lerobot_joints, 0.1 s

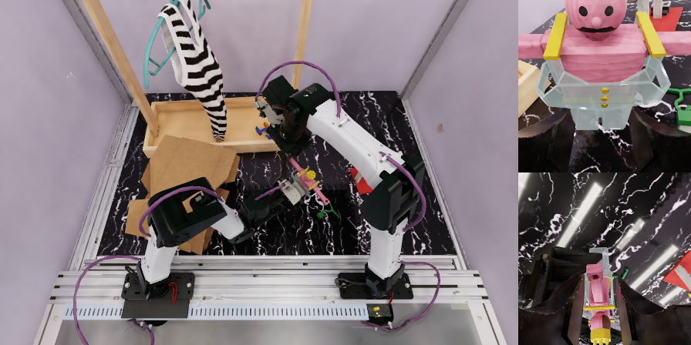R joints 37 113 115 -76 4 -2, 324 -70 197, 26 12 -96, 60 -80 6, 33. L joints -60 117 41 75 -7 15, 282 -107 93, 61 -79 -3, -77 -58 -26, 54. Camera -118 7 853, 51 2 -86, 0 -100 -2
{"right_j1.pos": 37.3, "right_j2.pos": 112.8, "right_j3.pos": 115.0, "right_j4.pos": -76.1, "right_j5.pos": 4.2, "right_j6.pos": -1.5, "right_grip.pos": 37, "left_j1.pos": -59.9, "left_j2.pos": 117.5, "left_j3.pos": 40.7, "left_j4.pos": 75.1, "left_j5.pos": -7.0, "left_j6.pos": 15.2, "left_grip.pos": 62}

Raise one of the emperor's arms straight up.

{"right_j1.pos": 37.2, "right_j2.pos": 111.1, "right_j3.pos": 111.3, "right_j4.pos": -71.8, "right_j5.pos": 3.9, "right_j6.pos": -3.6, "right_grip.pos": 37, "left_j1.pos": -59.9, "left_j2.pos": 117.3, "left_j3.pos": 40.5, "left_j4.pos": 75.0, "left_j5.pos": -7.0, "left_j6.pos": 15.3, "left_grip.pos": 16}
